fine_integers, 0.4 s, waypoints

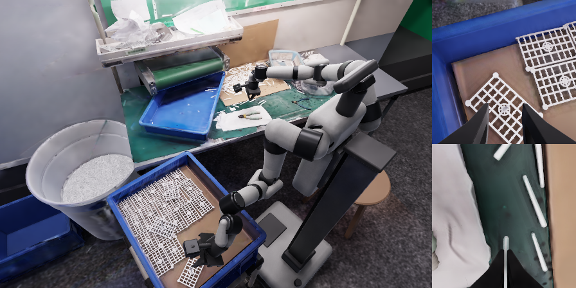R 541 -192 52, 7 -1 -100, 87 -49 7, 2. L 28 601 111, 28 64 -72, 92 -39 1, 25. Camera -212 714 983, 50 -43 -75, -65 -76 0
54115,-19229,5180,26683,15661,824,205,2845,60105,11058,-21455,-14365,-8828,2500

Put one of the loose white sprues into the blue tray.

56222,-5814,9702,22147,20420,2667,0,2836,60106,11036,-21459,-14368,-8825,2564
